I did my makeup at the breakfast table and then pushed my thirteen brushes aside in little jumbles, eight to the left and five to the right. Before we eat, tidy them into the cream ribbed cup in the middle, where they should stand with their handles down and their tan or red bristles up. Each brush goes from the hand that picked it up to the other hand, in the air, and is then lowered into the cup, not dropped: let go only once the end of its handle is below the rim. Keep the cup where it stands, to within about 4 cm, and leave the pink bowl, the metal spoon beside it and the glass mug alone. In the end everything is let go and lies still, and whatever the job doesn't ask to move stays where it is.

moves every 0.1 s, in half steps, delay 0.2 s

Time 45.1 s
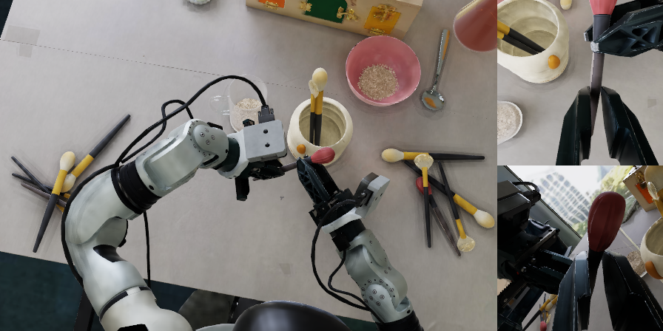C575 R516687304450490586557571542010e557700223 L510695301573569501512488401009e446668277

L496496499500500500523
L492492502500500500506
L484486500
L480478501
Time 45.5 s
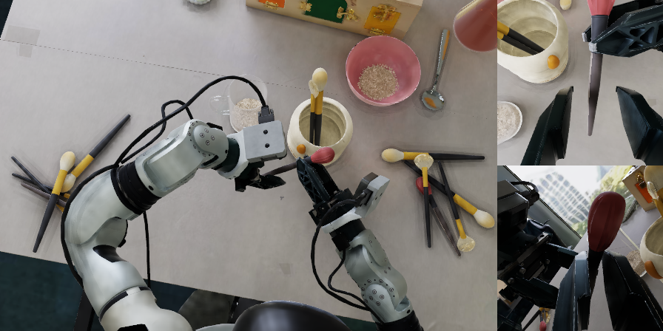C575 R516687304450490586557571542010e557700223 L509695301573569500512488401039e446667277

R501498502499500498491 L471472500502496499500
R502496501 L463468496502494499500
R513484509498500484491 L445476488502480501500
R523474516494502472491 L433486483501468502500
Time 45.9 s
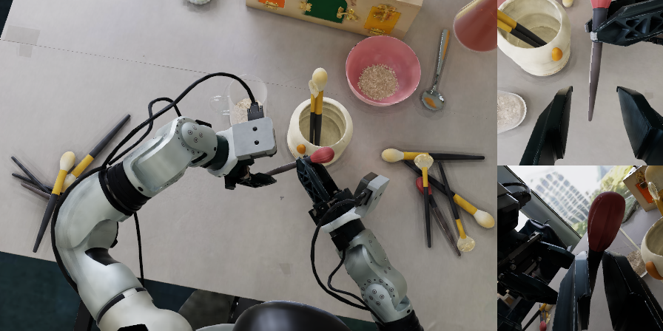C575 R516686304449491586558570542010e559699225 L503691301572569504515489402039e441665273

R529464523492502465491 L425494483499462504500
R532464524488504464491 L426494487499462504500
R526476518491504474491 L448492494501472502500
R526476520489506476491 L448494498499474502500
